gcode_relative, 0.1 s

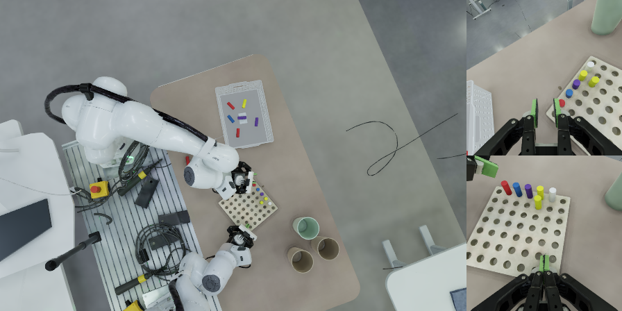R 420 -152 30, 55 34 -76, 53 -85 0, 0. L 519 35 76, 68 -22 -70, -46 -87 -17, 30. Camera 406 -19 1437, 5 13 -99, 94 -35 0

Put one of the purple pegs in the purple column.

T2 G91 G1 X0.9 Y6.7 Z0.1 A0.9 B1.1 C0.5 S29.0
